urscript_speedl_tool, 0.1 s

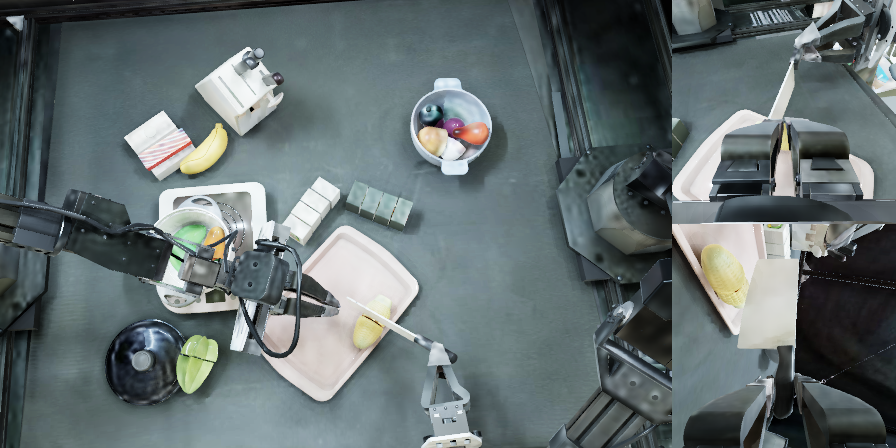R 120 693 44, -12 23 97, -18 -96 21, 15. L -10 680 99, 89 41 -19, -22 1 -98, 0. Camera 798, -1 96 29, 100 1 0

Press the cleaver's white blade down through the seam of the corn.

speedl(in_tool([0.000, -0.010, -0.005, 0.02, 0.02, 0.00]), a=5) # right
rq_move(255) # right
speedl(in_tool([0.000, 0.000, 0.000, 0.00, 0.00, 0.00]), a=5) # left
rq_move(255) # left
